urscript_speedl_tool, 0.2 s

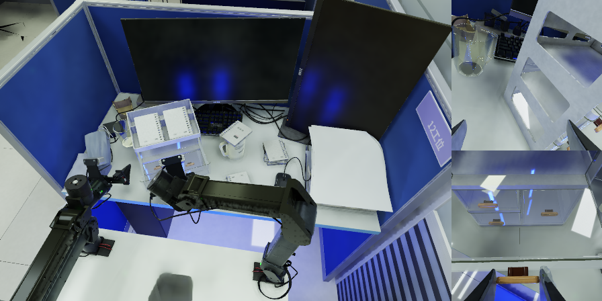R -155 744 469, -22 65 73, 95 -1 30, 36. L -386 801 563, 32 22 92, 91 -36 -23, 89. Camera 929, 0 78 62, 100 0 0

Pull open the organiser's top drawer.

speedl(in_tool([0.005, -0.002, 0.002, 0.00, 0.00, 0.00]), a=5) # right
rq_move(183) # right
speedl(in_tool([0.000, 0.000, 0.000, 0.00, 0.00, 0.00]), a=5) # left
rq_move(0) # left
